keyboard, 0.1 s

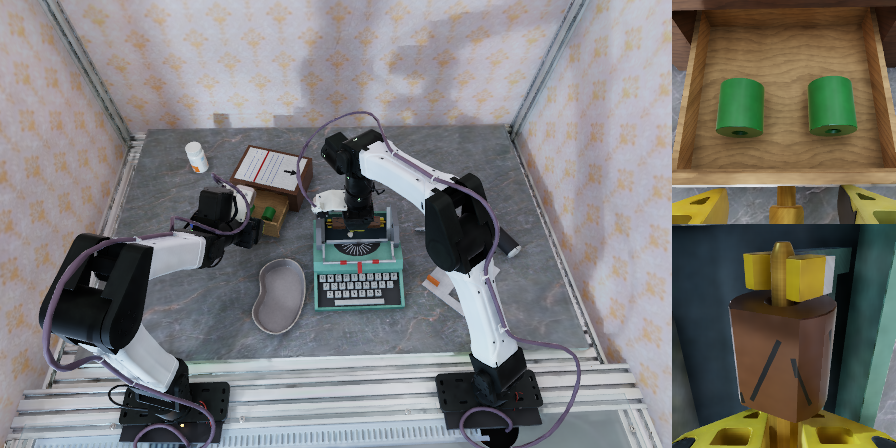R 57 790 534, 0 100 -1, -5 1 100, 9. L -202 800 539, 18 70 69, 96 1 -26, 43. Camera 866, 1 83 56, 100 -1 0

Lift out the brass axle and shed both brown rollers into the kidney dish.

R> r7 s5 x9 L> a2 r10 s5
